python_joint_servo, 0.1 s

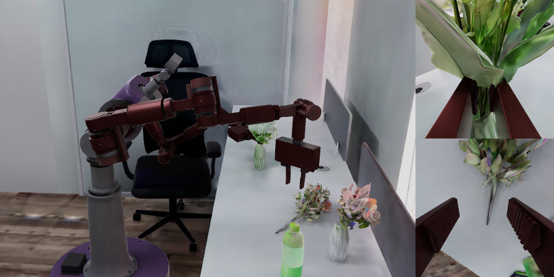R joints 59 84 -21 -33 114 91 -28, 809 -256 153, 0 0 -100, 79 -62 0, 51. L joints 23 79 -82 -104 -71 55 48, 698 217 144, 57 -82 -8, -82 -57 -6, 7. Base. Camera 606 -1849 902, -7 94 -34, 100 8 0
right.servo_j([1.038, 1.469, -0.374, -0.569, 1.990, 1.589, -0.481])
right.gripper.move(0.051)
left.servo_j([0.400, 1.378, -1.427, -1.811, -1.242, 0.958, 0.831])
left.gripper.move(0.007)
base.move(0.000, 0.000, 0.000)

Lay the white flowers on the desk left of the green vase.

right.gripper.move(0.050)
left.servo_j([0.338, 1.370, -1.412, -1.852, -1.192, 0.989, 0.706])
left.gripper.move(0.000)
